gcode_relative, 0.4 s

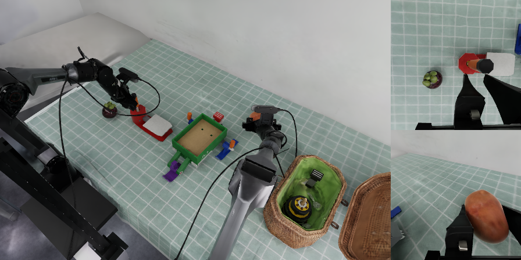R 615 -119 35, 67 51 -54, 58 -81 -5, 65. L 322 290 114, 31 1 -95, 2 -100 0, 37. Camera -67 -331 826, 49 38 -79, 61 -79 -1

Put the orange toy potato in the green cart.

T1 G91 G1 X-58.9 Y32.4 Z58.8 A-2.0 B0.8 C6.5 S57.9
T2 G91 G1 X0.0 Y0.0 Z0.0 A0.0 B0.0 C0.0 S37.9
